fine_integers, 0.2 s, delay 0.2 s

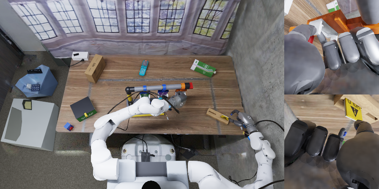R 386 -585 97, 31 38 -87, -81 59 -3, 24, tips -51 -143 238, -48 -175 237, -21 -141 139, -5 -146 136, 10 -155 126. L 491 -181 235, 83 1 -55, 5 -100 5, 4, tips -40 156 221, -42 169 221, -19 148 133, 3 148 132, 18 157 122. Camera -38 34 1387, 43 1 -90, -1 -100 -2
38611,-58509,9721,-12154,23584,2772,2368,-5149,-14330,23772,-4791,-17504,23662,-2117,-14119,13862,-547,-14608,13600,970,-15539,12605,49050,-18097,23486,27473,1025,14706,420,-4001,15571,22122,-4159,16875,22111,-1896,14775,13316,256,14821,13214,1837,15667,12164

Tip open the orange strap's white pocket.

38613,-58510,9722,-12150,23590,2783,2602,-5149,-14331,23771,-4783,-17487,23657,-2118,-14120,13861,-546,-14607,13601,970,-15539,12605,48680,-18045,23051,26225,997,16957,0,-4002,15563,22120,-4156,16868,22107,-1896,14775,13315,255,14823,13212,1837,15667,12164
